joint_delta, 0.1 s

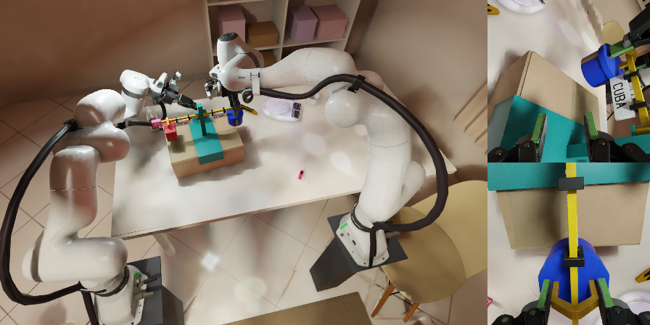R joints 26 30 12 -80 -8 108 -52, 575 -77 257, 0 -3 -100, 100 7 -1, 45. L joints -9 55 -7 -61 -60 98 61, 668 83 223, -30 -86 -42, -65 -13 75, 38. Camera -306 84 1084, 57 -13 -81, -23 -97 0

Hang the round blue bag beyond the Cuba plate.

R496499503496500505499460
